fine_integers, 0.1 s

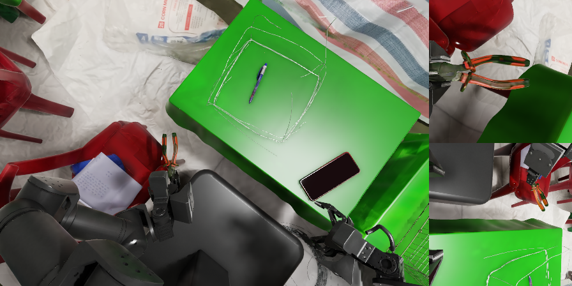R 256 -81 129, 5 68 -73, 100 -8 0, 81. L 143 322 -49, 51 34 -79, 58 -82 2, 23. Camera 237 200 872, 9 6 -99, 51 -86 0
25646,-8127,12933,-18613,-17256,-7324,8088,14255,32199,-4871,-26769,-8567,-9283,2320

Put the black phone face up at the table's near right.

25645,-8125,12934,-18608,-17260,-7336,7998,14727,34369,-6830,-25580,-10617,-8884,0
